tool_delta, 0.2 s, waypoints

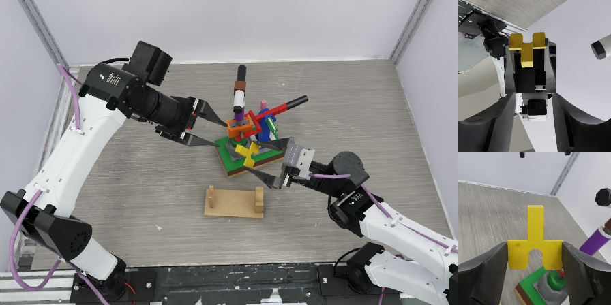R 47 695 403, -94 -13 32, 35 -39 85, 55. L -33 625 414, 67 74 8, 37 -43 82, 39. Camera 959, -1 86 51, 100 1 0

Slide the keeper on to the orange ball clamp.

R516509508496505495489 L500500500500500500500
